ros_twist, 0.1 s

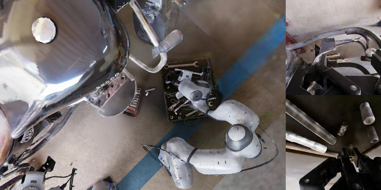R 459 -514 22, 61 1 -79, -2 100 -1, 17. L 348 323 367, 47 1 -88, -2 100 0, 88. Camera 314 -201 1399, 8 -6 -100, -50 -87 1

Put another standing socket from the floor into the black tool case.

right_twist: {linear: {x: 0.000, y: 0.000, z: 0.000}, angular: {x: 0.00, y: 0.00, z: 0.00}}
right_gripper: {position: 0.037}
left_twist: {linear: {x: 0.000, y: 0.000, z: 0.000}, angular: {x: 0.00, y: 0.00, z: 0.00}}
left_gripper: {position: 0.089}
